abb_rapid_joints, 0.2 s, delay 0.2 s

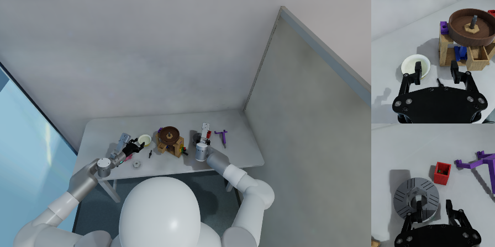R joints 67 31 -81 -75 105 15 -58, 657 -203 78, 74 -18 -64, -22 -98 1, 40. L joints -50 64 62 -102 -71 15 0, 574 192 188, 80 -50 -34, -53 -84 -1, 45. Camera -57 -51 1142, 63 -3 -78, -3 -100 1
T_ROB_R: MoveAbsJ [67.4,30.9,-81.2,-74.5,104.7,14.6,-58.2], vmax, fine, tool0;
T_ROB_R: g_MoveTo 39.5;
T_ROB_L: MoveAbsJ [-50.2,64.2,61.9,-101.9,-70.9,14.7,0.4], vmax, fine, tool0;
T_ROB_L: g_MoveTo 45.4;

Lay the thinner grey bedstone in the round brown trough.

T_ROB_R: MoveAbsJ [67.4,27.9,-81.7,-66.9,104.0,15.3,-53.4], vmax, fine, tool0;
T_ROB_R: g_MoveTo 40.8;
T_ROB_L: g_MoveTo 44.5;
